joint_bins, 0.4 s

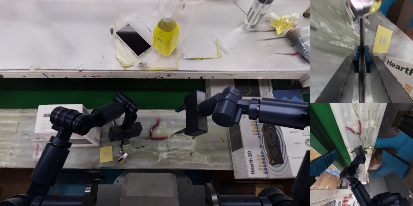R joints 28 73 147 100 130 -40 -28, 335 -108 355, -1 46 -89, -100 3 3, 91. L joints -7 110 70 -55 26 -71 -61, 296 178 45, -33 29 -90, -29 88 39, 9. Camera 74 -10 1261, 36 0 -93, 0 -100 0

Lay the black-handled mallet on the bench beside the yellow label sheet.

128 128 128 128 128 128 128 255 136 126 128 133 134 130 126 82
